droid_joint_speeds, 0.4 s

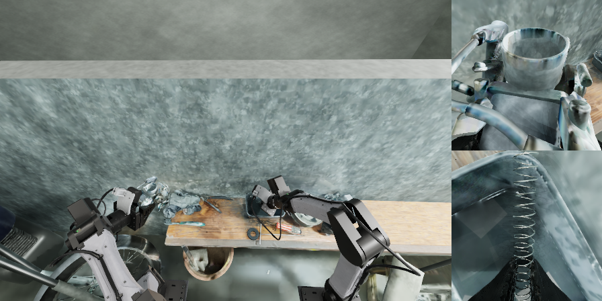R joints 27 104 57 -13 -9 -33, 356 -97 28, 36 36 -86, 85 -50 15, 14. L joints 48 53 54 -64 57 56, 227 351 249, 78 -38 -49, -42 -91 4, 54. Camera -88 40 869, 68 5 -73, 4 -100 -2

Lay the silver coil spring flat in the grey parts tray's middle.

[-0.07, 0.01, 0.12, -0.23, 0.11, -0.63, 0.91, 0.00, 0.00, 0.00, 0.00, 0.00, 0.00, 0.85]
